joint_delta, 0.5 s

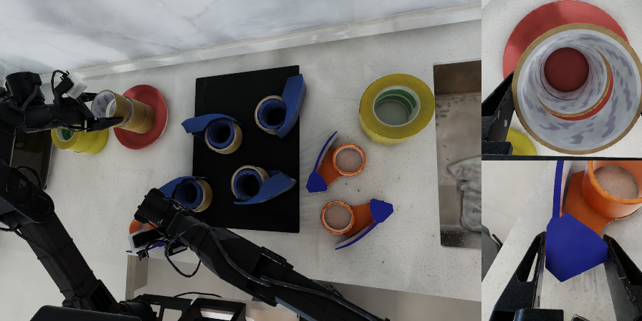R joints 64 156 -128 19 20 -46, 172 259 46, -28 72 -64, 93 36 0, 46. L joints 15 132 -139 62 -32 55, 516 368 139, 33 -40 -85, -73 -68 4, 90. Camera 277 -211 719, 12 34 -93, -3 -94 -34

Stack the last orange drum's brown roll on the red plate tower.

R499500499500499499454 L499490516481503498460
